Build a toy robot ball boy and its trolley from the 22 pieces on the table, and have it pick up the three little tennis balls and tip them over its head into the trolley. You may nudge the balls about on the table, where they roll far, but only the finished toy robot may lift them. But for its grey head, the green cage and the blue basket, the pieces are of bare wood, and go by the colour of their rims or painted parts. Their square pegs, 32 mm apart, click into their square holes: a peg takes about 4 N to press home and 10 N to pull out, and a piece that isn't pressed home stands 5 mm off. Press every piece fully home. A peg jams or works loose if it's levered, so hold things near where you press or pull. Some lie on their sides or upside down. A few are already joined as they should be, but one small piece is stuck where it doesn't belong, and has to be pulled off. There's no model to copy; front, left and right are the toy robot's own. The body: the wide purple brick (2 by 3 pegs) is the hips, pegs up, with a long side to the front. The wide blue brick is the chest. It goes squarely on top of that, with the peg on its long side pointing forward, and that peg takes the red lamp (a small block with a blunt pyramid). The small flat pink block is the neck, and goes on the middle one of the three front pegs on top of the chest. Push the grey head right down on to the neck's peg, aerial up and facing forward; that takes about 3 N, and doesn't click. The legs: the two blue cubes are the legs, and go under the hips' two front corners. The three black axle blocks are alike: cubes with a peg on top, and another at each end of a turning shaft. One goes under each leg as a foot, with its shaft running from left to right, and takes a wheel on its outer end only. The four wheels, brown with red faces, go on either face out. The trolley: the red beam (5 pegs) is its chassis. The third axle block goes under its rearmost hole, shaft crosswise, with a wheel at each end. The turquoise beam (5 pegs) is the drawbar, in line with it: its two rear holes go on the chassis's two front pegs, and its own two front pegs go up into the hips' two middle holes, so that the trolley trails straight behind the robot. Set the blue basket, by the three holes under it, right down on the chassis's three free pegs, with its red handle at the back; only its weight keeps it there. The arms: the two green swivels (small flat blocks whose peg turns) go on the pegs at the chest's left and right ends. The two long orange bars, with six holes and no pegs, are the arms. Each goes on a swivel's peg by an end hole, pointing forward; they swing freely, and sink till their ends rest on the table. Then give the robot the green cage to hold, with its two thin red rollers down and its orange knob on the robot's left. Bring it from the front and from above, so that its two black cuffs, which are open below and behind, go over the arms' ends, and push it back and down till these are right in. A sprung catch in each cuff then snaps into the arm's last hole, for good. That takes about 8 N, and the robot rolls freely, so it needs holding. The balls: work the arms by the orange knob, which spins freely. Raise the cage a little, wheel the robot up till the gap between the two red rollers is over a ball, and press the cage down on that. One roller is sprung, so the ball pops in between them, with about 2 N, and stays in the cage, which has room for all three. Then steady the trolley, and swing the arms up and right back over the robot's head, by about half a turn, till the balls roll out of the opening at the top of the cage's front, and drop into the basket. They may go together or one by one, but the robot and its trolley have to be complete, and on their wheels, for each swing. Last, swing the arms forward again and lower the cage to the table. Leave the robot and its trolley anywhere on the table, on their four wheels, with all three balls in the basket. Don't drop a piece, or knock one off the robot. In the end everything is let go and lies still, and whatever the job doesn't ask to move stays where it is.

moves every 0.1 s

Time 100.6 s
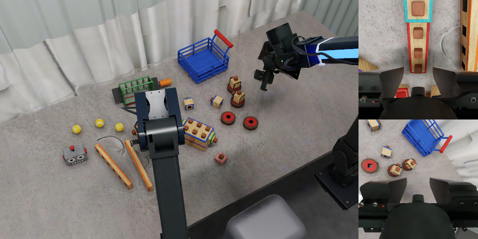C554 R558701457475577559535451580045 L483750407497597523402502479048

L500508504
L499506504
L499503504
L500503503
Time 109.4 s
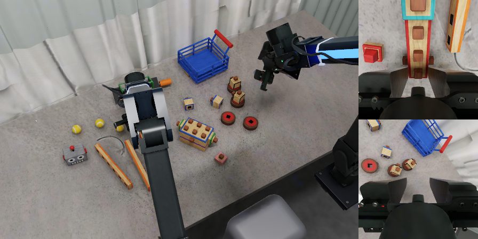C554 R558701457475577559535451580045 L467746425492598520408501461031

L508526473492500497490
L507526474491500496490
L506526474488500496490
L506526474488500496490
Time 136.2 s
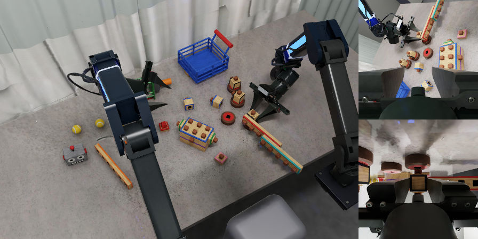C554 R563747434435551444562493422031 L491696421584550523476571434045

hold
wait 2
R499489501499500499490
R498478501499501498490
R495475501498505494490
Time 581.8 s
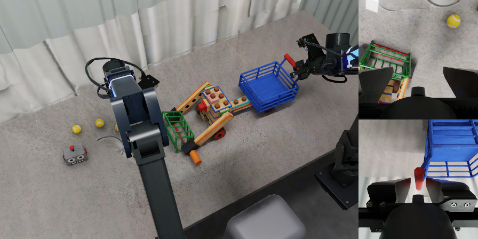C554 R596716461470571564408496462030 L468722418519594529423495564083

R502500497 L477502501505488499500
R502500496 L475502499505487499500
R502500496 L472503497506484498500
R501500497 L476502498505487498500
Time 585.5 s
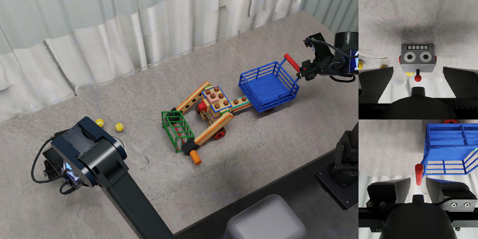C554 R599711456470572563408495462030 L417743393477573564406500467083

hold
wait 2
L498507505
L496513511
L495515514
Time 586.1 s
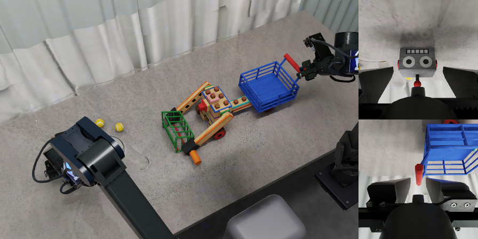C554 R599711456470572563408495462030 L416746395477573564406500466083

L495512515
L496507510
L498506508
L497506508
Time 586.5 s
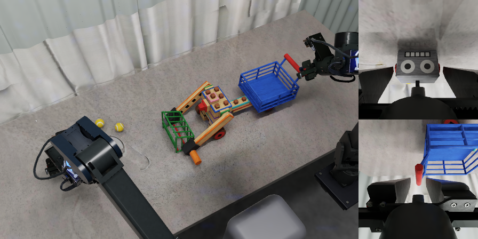C554 R599711456470572563408495462030 L415750399477573564406500466083

L498507507
L498505506
L498504506
L498504506
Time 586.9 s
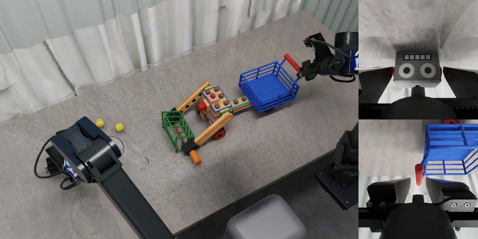C554 R599711456470572563408495462030 L414752401477573564406500466083

L499505506
L499504505
L500501503
hold
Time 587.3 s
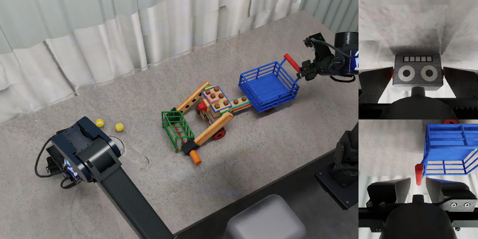C554 R599711456470572563408495462030 L414753402477573564406500466083

L500500501500500499460
L500500501500500500460
L500500501500500500460
L500500501500500500460
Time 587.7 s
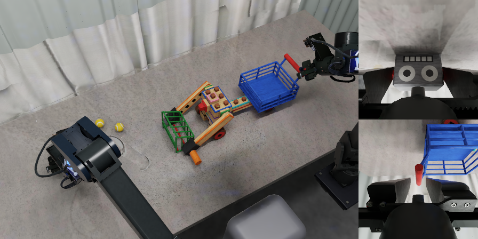C554 R599711456470572563408495462030 L414753402477573564406500466076

L500500500500500500460
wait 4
L502488503500501500490
L504476505500502500490
L512470514500507500490
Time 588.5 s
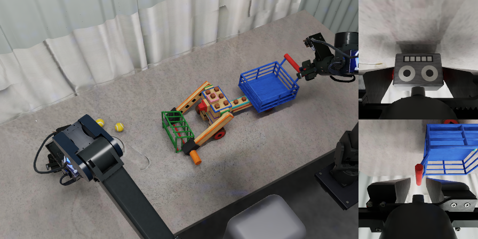C554 R599711456470572563408495462030 L415749403478574564405500467076

L518471522500511501490
L527480526499514500490
L530486526499515500490
L528488524499515500490
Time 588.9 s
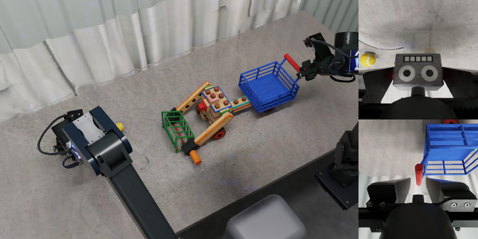C554 R599711456470572563408495462030 L424743412488575565402500482076

L528488523499515500490
L529487523499515500490
L532487524500515500490
L534486523500515500490
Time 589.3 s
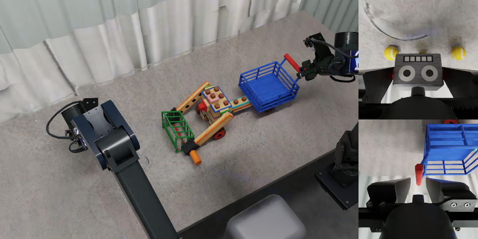C554 R599711456470572563408495462030 L435740420500577564400500500076

L534486521500516500490
L534485521500516500490
L521489513501510500490
L523489511501510500490
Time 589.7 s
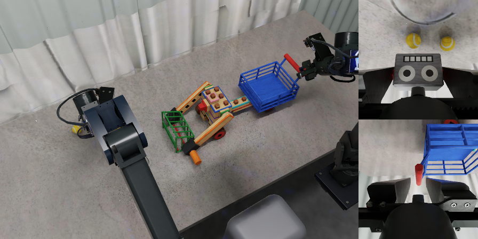C554 R599711456470572563408495462030 L445737426510577563401500515076

L527488512501512500490
L535484517501515500490
L525486513502511499490
L524487510501510499490
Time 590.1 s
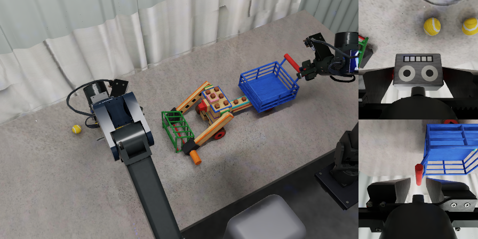C554 R599711456470572563408495462030 L455734430518578560404500529076

L527486510501512500490
L537483513501515500490
L528487509501511499490
L526487506501510499490
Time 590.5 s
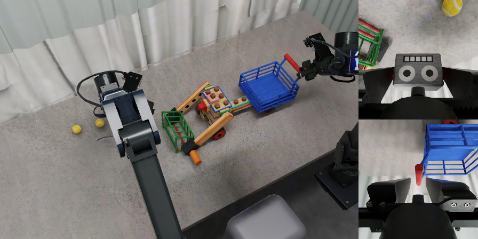C554 R599711456470572563408495462030 L465730434526578557409501541076

L528485506501512499490
L537482509502515499490
L528485507502511498490
L526486504502510498490
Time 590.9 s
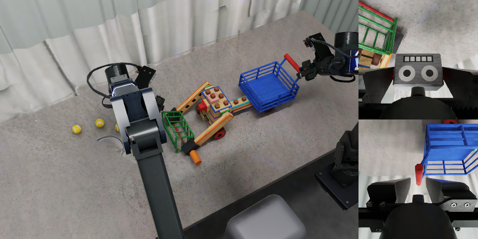C554 R599711456470572563408495462030 L475727436534578553415501553076

L528484504502511499490
L538481505502514499490
L530484504502511498490
L527484501502511498490
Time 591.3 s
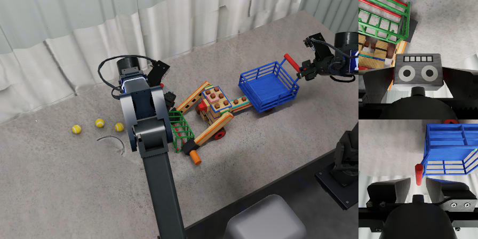C554 R599711456470572563408495462030 L485723438541577549423501563076

L528483500501511498490
L537480501502514498490
L530485500502511497490
L528485498501510497490
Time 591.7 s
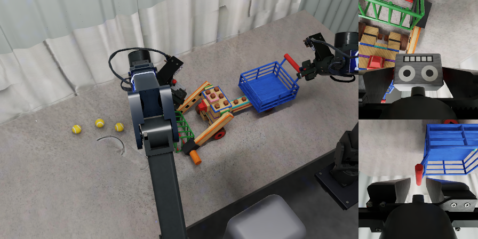C554 R599711456470572563408495462030 L495719438547577543431501573076

L528483497501511498490
L538479497502514498490
L529485497502511497490
L526485495501510497490
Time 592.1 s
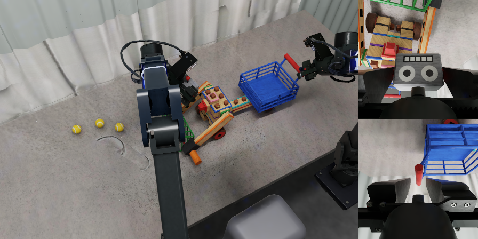C554 R599711456470572563408495462030 L506714437553576537441501581076

L528482494501511497490
L534481494502512497490
L536483492502513496490
L529485492501511497490
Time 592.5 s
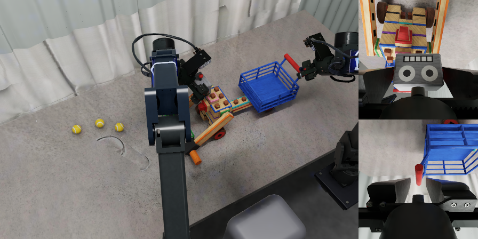C554 R599711456470572563408495462030 L516710435558575531452501588076

L522485493501509497490
L515490494501506497490
L514496495501505497490
L513498496501504498490
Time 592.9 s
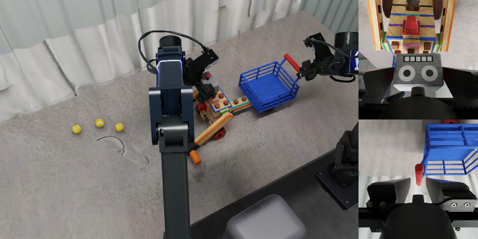C554 R599711456470572563408495462030 L521708434560575528458501591076

L514497497502505498490
L510496498501504497490
L507498499501502497490
L505501498
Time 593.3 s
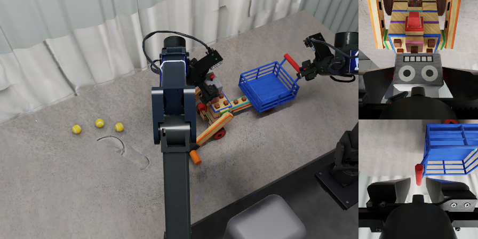C554 R599711456470572563408495462030 L523709434561574527460500592076

L506504498
L506502499
L506500500
L504499499
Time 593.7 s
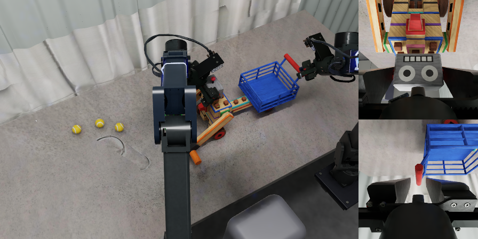C554 R599711456470572563408495462030 L524711433562574527460500592076

L504498499
L503497499
L503497499
L503497499
L503497499
L503497499
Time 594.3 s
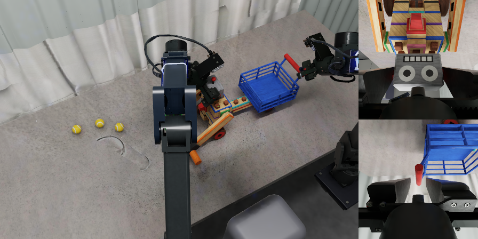C554 R599711456470572563408495462030 L525711433562573527461500592076

L502498499
hold
hold
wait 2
L501501500
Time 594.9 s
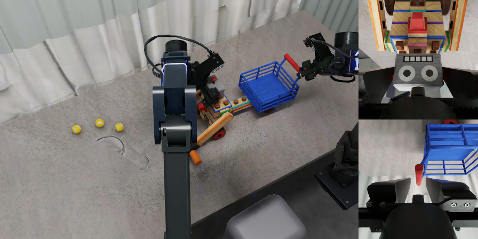C554 R599711456470572563408495462030 L525711433563573526461501592076

L502503499
L501503499
L500503500
L500502501
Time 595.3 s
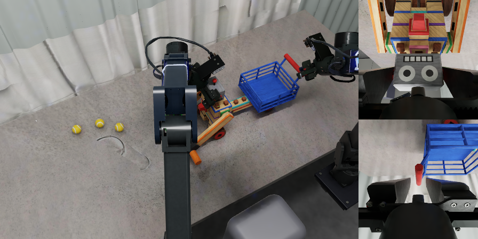C554 R599711456470572563408495462030 L526712433563573526461500592076

L500502500
L499503500
L499503500
L499504501
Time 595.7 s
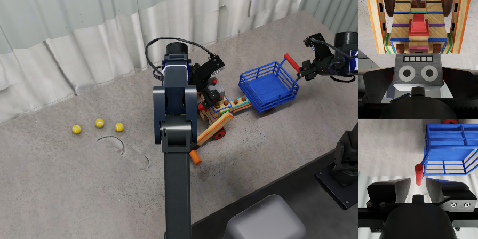C554 R599711456470572563408495462030 L526713433563573526461500592076

L499505500
L499505500
L499506500
L498509499498500501490
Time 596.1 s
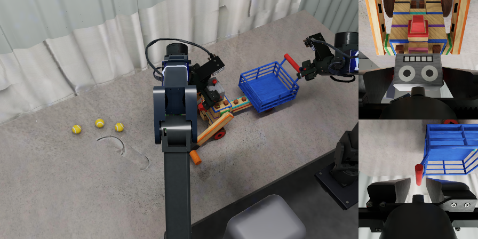C554 R599711456470572563408495462030 L526713433563573527461500592076

L497511498497500502490
L496513497497499503490
L496513496497499503490
L496515496496499503490
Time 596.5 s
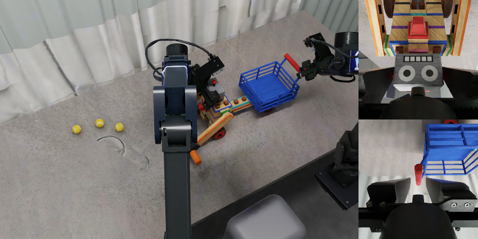C554 R599711456470572563408495462030 L526714433564572526461500592076

L495516494495499504490
L494517494495498504490
L494515494496498504490
L494514495496499504490
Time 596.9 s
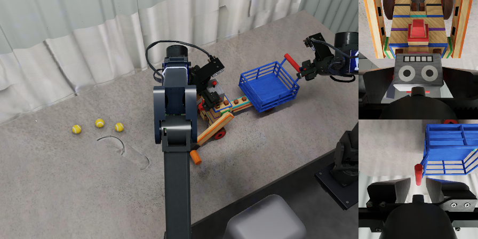C554 R599711456470572563408495462030 L526715433564573527461500592076

L494512495496499504490
L494512495495499504490
L494512495495498504490
L494512495496498504490
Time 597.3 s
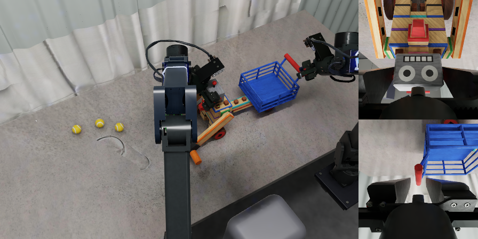C554 R599711456470572563408495462030 L526715433563573526461501592076

L495511495496499504490
L496510495496499503490
L496510495496499503490
L496509495497499503490
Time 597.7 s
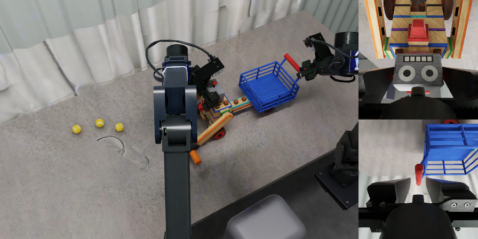C554 R599711456470572563408495462030 L526715433563573526461501592076

L496509495497499503490
L497506497498499502490
L498502498499499501490
L499500500500500500490
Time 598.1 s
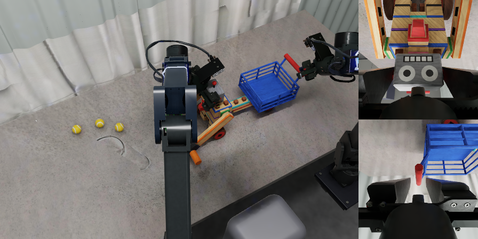C554 R599711456470572563408495462030 L526715433563573526461500592076

L501496501
L500496501500500499514
L500497500501500499509
L501497501501500499507
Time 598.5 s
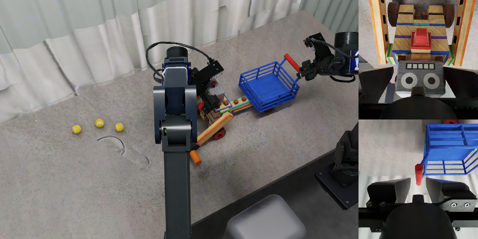C554 R599711456470572563408495462030 L524718431560576524460503592083

L504490506504501497500
L505487507505501496500
L505486508505502496500
R489499499499500500540 L497477503505502496500
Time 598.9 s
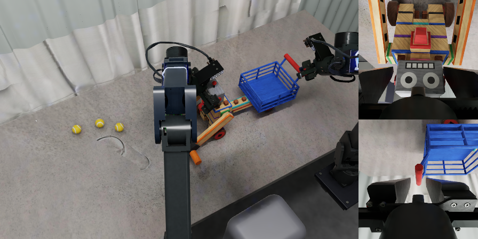C554 R598711456470572563408495462037 L524716432562575525461502592083

R477499498497500500540 L487472497503501497500
R472499497496501500535 L479474492500498499500
R472499495496501500515 L479477490498496499500
R474498494496502499505 L485487491496492498500
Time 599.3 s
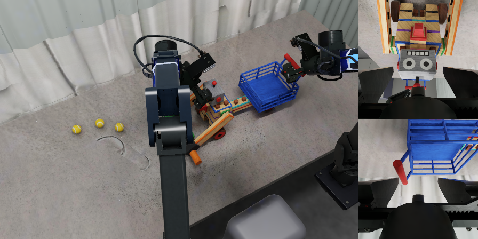C554 R587710454470574560408494460079 L518708429562574527457503590083

R473497493497502499500 L488494493495488498500
R473497492497503499500 L492501495494484497500
R473497491497503499500 L493504498494482497500
R474496490498503499500 L494507499494481497500
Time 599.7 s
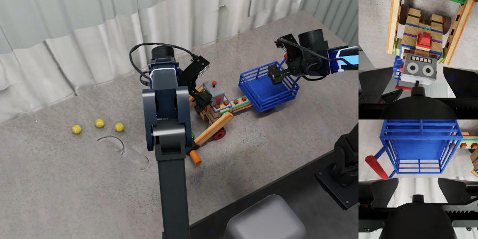C554 R576709450471577557408495461079 L516709425559575531441513580083

R475496489498503499500 L494509498494480497500
R475496488498502499500 L494511496494480496500
R475497488 L495514495495480495500
R476499486 L495515494495480495460
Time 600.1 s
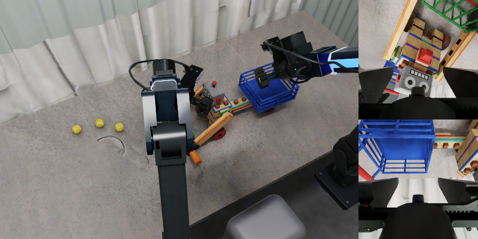C554 R565708445471578555408495460079 L515715421554575537425525561076

R477500486500503499500 L495515493496480495460
R478501486501503499500 L495513491497481495469
R478503485501503499500 L495513490497481494488
R479506484501503499500 L495512488498480494500
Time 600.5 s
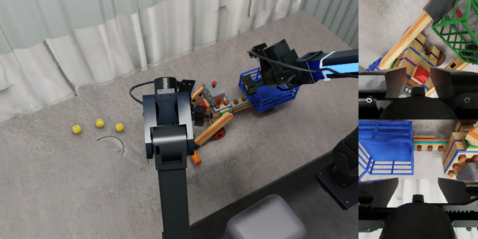C554 R555709438473578556408496461079 L514723415550575543414535538039

R479506484502503500500 L494510487498480494500
R479506484503503501500 L494508487499480493500
R479505484503503501500 L495507486499480493500
R480505483503503501500 L494509485499481493500
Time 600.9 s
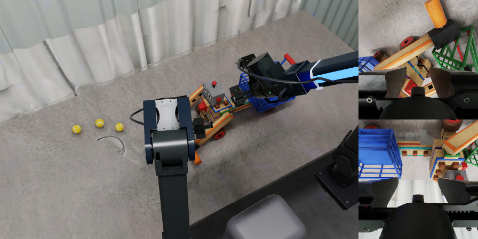C554 R546712430473577557408497461079 L513728407545573551412544514039

R482505482503503501500 L494509485500481492500
R483505482504502501500 L494513484500481492500
R484504482504502502500 L494515484500481492500
R486504485504502502500 L493514485501481492500
